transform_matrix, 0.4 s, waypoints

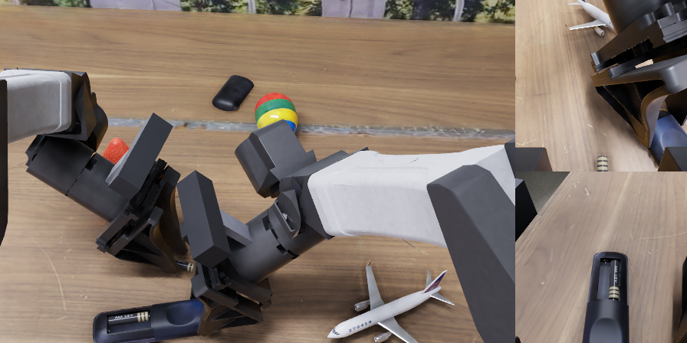R 293 82 15, -22 76 -61, 96 29 2, 39. L 363 127 19, -18 -81 -56, -97 22 0, 25. Camera -121 1 704, 67 4 -74, 6 -100 0
right matrix: -0.189 0.957 -0.218 0.293 0.582 0.288 0.760 0.082 0.791 0.016 -0.612 0.015; gripper: 0.039
left matrix: -0.128 -0.975 -0.182 0.363 -0.544 0.223 -0.809 0.127 0.829 -0.004 -0.559 0.019; gripper: 0.025

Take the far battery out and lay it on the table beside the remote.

right matrix: -0.188 0.958 -0.218 0.293 0.583 0.287 0.760 0.082 0.791 0.016 -0.612 0.015; gripper: 0.000
left matrix: -0.111 -0.975 -0.192 0.360 -0.533 0.222 -0.817 0.119 0.839 0.012 -0.544 0.018; gripper: 0.022
